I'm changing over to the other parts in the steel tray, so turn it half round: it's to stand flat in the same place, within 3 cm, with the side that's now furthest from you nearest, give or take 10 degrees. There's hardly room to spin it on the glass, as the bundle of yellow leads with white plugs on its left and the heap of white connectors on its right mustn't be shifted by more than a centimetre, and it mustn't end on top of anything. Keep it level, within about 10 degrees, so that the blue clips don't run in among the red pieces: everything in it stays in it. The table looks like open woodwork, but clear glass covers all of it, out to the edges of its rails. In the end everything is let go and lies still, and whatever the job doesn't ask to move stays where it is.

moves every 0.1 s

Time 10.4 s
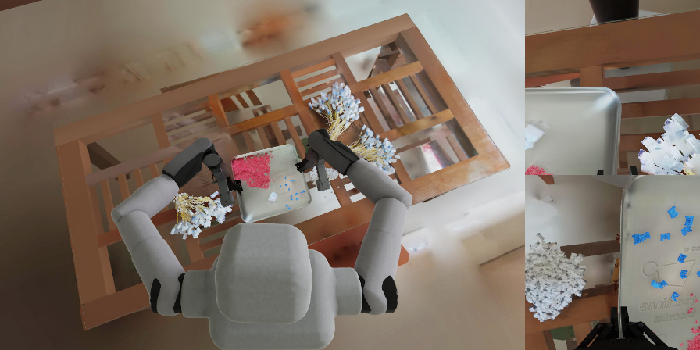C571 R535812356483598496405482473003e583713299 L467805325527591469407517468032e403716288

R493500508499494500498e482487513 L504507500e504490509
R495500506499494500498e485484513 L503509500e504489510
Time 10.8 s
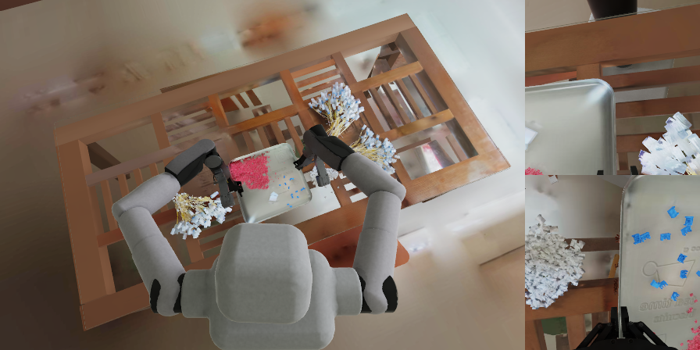C571 R533812358483598495408482466003e578710302 L467808326527591469407517469032e404714290

R499500502 L503506500
Re495491505 L503507499
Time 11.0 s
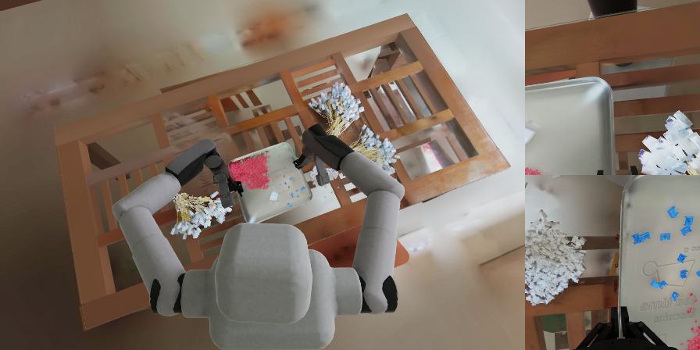C571 R533812359483598495408482465003e577709303 L467810326527591469407517469032e405714290

Re496489505 L503508498e504496505
R501499502 L503506498e504494506
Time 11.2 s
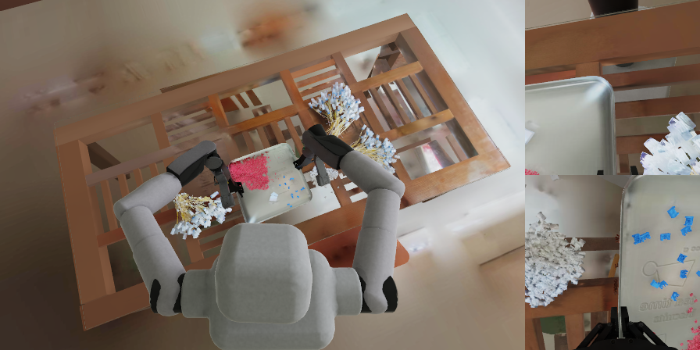C571 R533812359483598495408483464003e577707304 L467811325527591469407517469032e406714291

L501502500
L503500501
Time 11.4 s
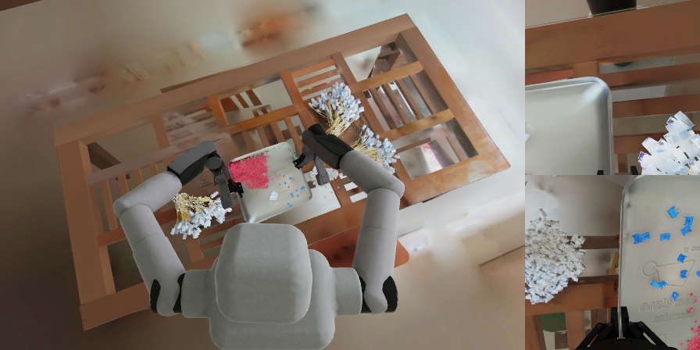C571 R533811359483598495408483464003e577707304 L467812325527591469406517469032e406713292

L504500500
L504499499
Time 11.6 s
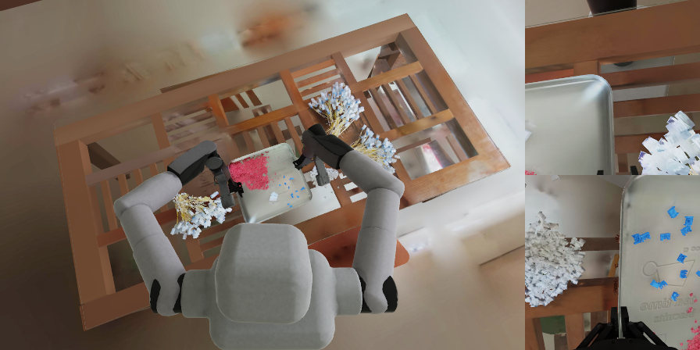C571 R533812359483598494408483464003e576707304 L467812326527591469406517469032e406713292

L503499499
L502500500
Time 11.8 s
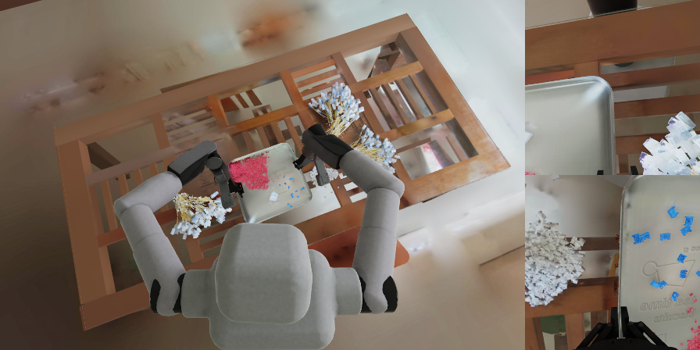C571 R533812359483598494408483464003e576707304 L467811325527591469406517469032e406713292

hold
hold
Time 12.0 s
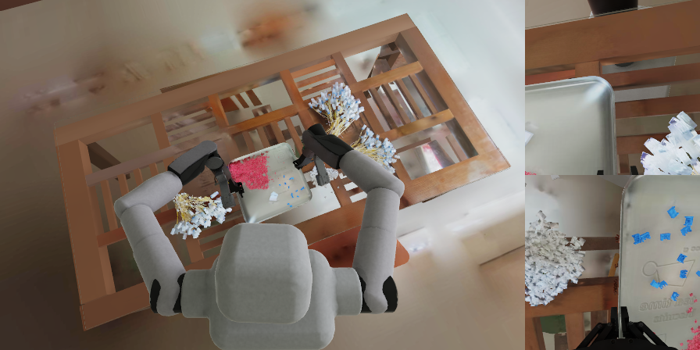C571 R533812359483598495408483465003e576706304 L468811326527591469407517469032e406713292

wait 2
L501503499501500499500
L501506499501500498500
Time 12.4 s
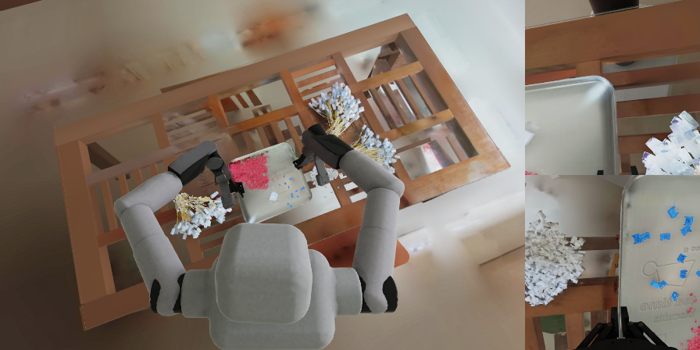C571 R533812359483598495408482465003e576706304 L468812325528591469407519469032e406713292

L500506498501500498500
L498504500
